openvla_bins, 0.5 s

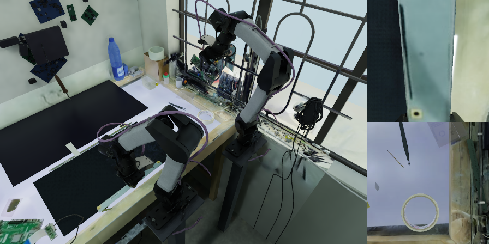R 116 -266 1073, -32 42 85, 70 -49 51, 90. L -199 237 929, -3 72 69, 73 49 -47, 22. Camera 856, 0 -73 -69

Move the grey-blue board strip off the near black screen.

128 128 128 128 128 128 255 140 139 129 128 132 131 42
